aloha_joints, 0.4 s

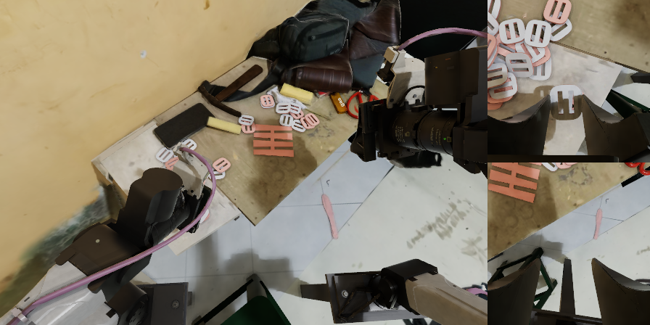R joints 11 64 64 -51 1 0, 268 -219 200, 62 10 -78, 18 -98 1, 61. L joints -34 46 23 -20 -2 -2, 202 138 71, 63 -38 -68, -52 -86 1, 37. Camera 25 56 619, 44 -5 -89, -5 -100 3
[-0.595, 0.801, 0.398, -0.341, -0.036, -0.043, 0.43, 0.198, 1.111, 1.116, -0.897, 0.020, 0.005, 0.70]

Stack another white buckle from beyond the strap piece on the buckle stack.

[-0.585, 0.820, 0.288, -0.204, 0.019, 0.008, 0.00, 0.198, 1.111, 1.116, -0.897, 0.020, 0.005, 0.70]
